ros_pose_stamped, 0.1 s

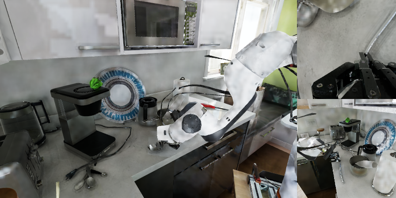R 525 -117 31, 47 -52 -72, -81 8 -58, 7. Camera 305 525 540, 42 -84 -35, -90 -44 -2
pose: {position: {x: 0.5251, y: -0.1173, z: 0.0315}, orientation: {x: -0.567, y: 0.733, z: -0.376, w: 0.030}}
gripper: {position: 0.0066}

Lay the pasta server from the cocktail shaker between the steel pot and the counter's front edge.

pose: {position: {x: 0.5218, y: -0.1164, z: 0.0311}, orientation: {x: -0.565, y: 0.735, z: -0.374, w: 0.032}}
gripper: {position: 0.0003}
